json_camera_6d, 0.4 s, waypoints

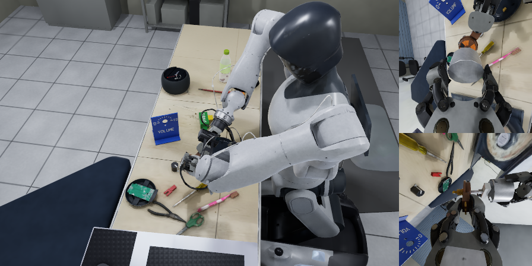R 8 77 1141, -52 84 -15, 16 -7 -98, 15. L -16 115 1024, -26 2 97, 90 37 23, 78. Camera 1122, 1 -65 -76
{"right": {"position": [0.008, 0.077, 1.141], "rotation": [0.837, 0.537, 0.100, 0.163, -0.071, -0.984], "gripper": 0.015}, "left": {"position": [-0.016, 0.115, 1.024], "rotation": [0.355, -0.928, 0.116, 0.899, 0.372, 0.231], "gripper": 0.078}}

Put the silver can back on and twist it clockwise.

{"right": {"position": [0.008, 0.077, 1.141], "rotation": [0.838, 0.537, 0.101, 0.163, -0.070, -0.984], "gripper": 0.000}, "left": {"position": [-0.014, 0.116, 1.031], "rotation": [0.352, -0.929, 0.111, 0.899, 0.369, 0.236], "gripper": 0.038}}
